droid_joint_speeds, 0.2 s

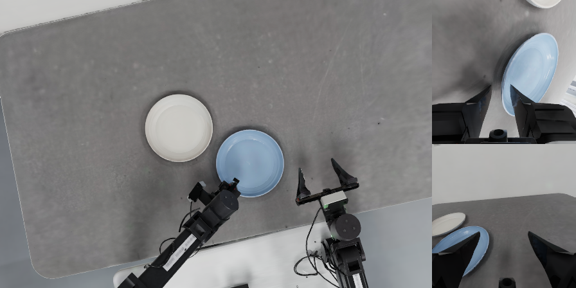R joints -1 0 1 -11 -7 6, 242 -294 127, 97 7 -23, 4 -99 -11, 91. L joints -59 105 57 -9 -4 -96, 237 -55 20, 34 -42 -84, 54 -64 54, 33. Camera 284 -30 1311, 7 -1 -100, -23 -97 0

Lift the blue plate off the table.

[0.00, 0.00, 0.00, 0.00, 0.00, 0.00, 0.00, -0.02, 0.01, 0.02, -0.02, -0.04, -0.02, 1.00]
